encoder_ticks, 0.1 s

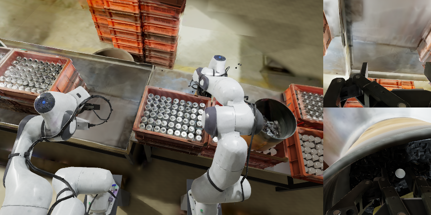R joints 7 27 -10 -103 6 125 128, 632 -327 135, -8 1 -100, 71 -71 -6, 32. L joints 1 -62 8 -161 4 126 4, 347 352 388, 46 -1 -89, 1 100 -1, 88. Camera -84 -37 1192, 49 1 -87, 6 -100 1
2128,2356,1932,880,2114,3470,3505,32,2063,1338,2137,220,2099,3476,2097,88

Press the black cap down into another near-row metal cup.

2130,2377,1930,911,2110,3460,3513,32,2063,1338,2137,220,2099,3476,2097,88
